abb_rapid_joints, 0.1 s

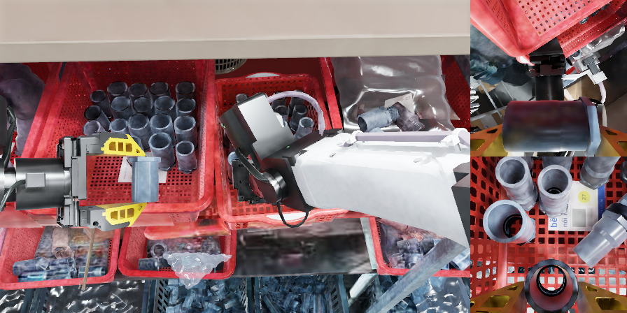R joints 31 109 62 -16 15 23, 386 -42 71, 52 2 -86, 7 -100 2, 33. L joints 9 88 53 -37 63 -73, 312 131 198, 28 -86 -43, 83 0 55, 56. Camera 50 14 616, 58 -2 -82, -3 -100 0
T_ROB_R: MoveAbsJ [31.4,109.0,62.2,-15.5,15.1,23.3], vmax, fine, tool0;
T_ROB_R: g_MoveTo 33.1;
T_ROB_L: MoveAbsJ [9.3,87.8,52.7,-36.9,63.5,-72.7], vmax, fine, tool0;
T_ROB_L: g_MoveTo 56.0;

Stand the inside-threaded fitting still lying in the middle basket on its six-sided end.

T_ROB_R: MoveAbsJ [30.9,110.4,62.0,-12.5,14.8,22.4], vmax, fine, tool0;
T_ROB_R: g_MoveTo 30.0;
T_ROB_L: g_MoveTo 45.0;
